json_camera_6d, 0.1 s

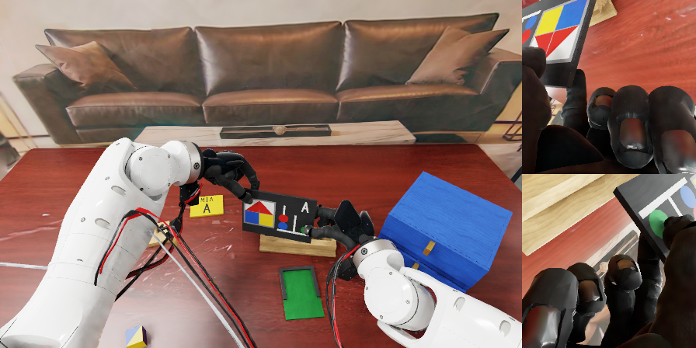R 94 110 624, -96 8 28, -22 45 -87, 3, tips -42 -149 165, -19 -155 152, -30 -151 102, -14 -149 95, -3 -130 70. L -22 48 625, 66 72 21, 24 -46 85, 27, tips -26 137 201, -10 163 190, -1 133 118, 2 131 100, 14 126 83. Camera 616, 0 -73 -68
{"right": {"position": [0.094, 0.110, 0.624], "rotation": [0.199, 0.889, 0.411, -0.218, 0.449, -0.866], "gripper": 0.003, "thumb": [-0.042, -0.149, 0.165], "index": [-0.019, -0.155, 0.152], "middle": [-0.030, -0.151, 0.102], "ring": [-0.014, -0.149, 0.095], "little": [-0.003, -0.130, 0.070]}, "left": {"position": [-0.022, 0.048, 0.625], "rotation": [-0.710, 0.513, 0.482, 0.242, -0.465, 0.852], "gripper": 0.027, "thumb": [-0.026, 0.137, 0.201], "index": [-0.010, 0.163, 0.190], "middle": [-0.001, 0.133, 0.118], "ring": [0.002, 0.131, 0.100], "little": [0.014, 0.126, 0.083]}}

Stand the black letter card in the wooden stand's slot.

{"right": {"position": [0.094, 0.110, 0.624], "rotation": [0.201, 0.889, 0.411, -0.218, 0.449, -0.866], "gripper": 0.000, "thumb": [-0.042, -0.149, 0.165], "index": [-0.019, -0.155, 0.152], "middle": [-0.030, -0.151, 0.102], "ring": [-0.014, -0.149, 0.095], "little": [-0.003, -0.130, 0.070]}, "left": {"position": [-0.015, 0.050, 0.625], "rotation": [-0.711, 0.511, 0.483, 0.243, -0.466, 0.851], "gripper": 0.027, "thumb": [-0.026, 0.137, 0.201], "index": [-0.010, 0.163, 0.190], "middle": [-0.001, 0.133, 0.118], "ring": [0.002, 0.131, 0.100], "little": [0.014, 0.126, 0.084]}}
